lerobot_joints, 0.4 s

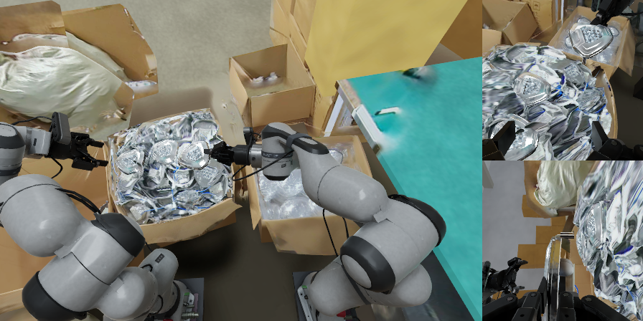R joints 33 -11 -4 -139 111 130 -44, 452 114 750, 24 96 -17, -3 -17 -99, 15. L joints 55 -15 -9 -112 -42 79 110, 417 458 829, 25 -65 -72, -91 -41 5, 88. Camera -107 -7 1551, 54 0 -84, -5 -100 -3
{"right_j1.pos": 33.0, "right_j2.pos": -11.3, "right_j3.pos": -3.8, "right_j4.pos": -139.3, "right_j5.pos": 111.4, "right_j6.pos": 129.8, "right_j7.pos": -43.9, "right_grip.pos": 17, "left_j1.pos": 55.3, "left_j2.pos": -14.7, "left_j3.pos": -9.1, "left_j4.pos": -112.4, "left_j5.pos": -41.7, "left_j6.pos": 78.9, "left_j7.pos": 109.6, "left_grip.pos": 100}

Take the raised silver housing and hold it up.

{"right_j1.pos": 30.8, "right_j2.pos": -18.1, "right_j3.pos": -6.6, "right_j4.pos": -143.5, "right_j5.pos": 119.3, "right_j6.pos": 128.4, "right_j7.pos": -46.1, "right_grip.pos": 0, "left_j1.pos": 52.7, "left_j2.pos": -19.6, "left_j3.pos": -9.0, "left_j4.pos": -121.6, "left_j5.pos": -52.8, "left_j6.pos": 79.0, "left_j7.pos": 110.3, "left_grip.pos": 100}
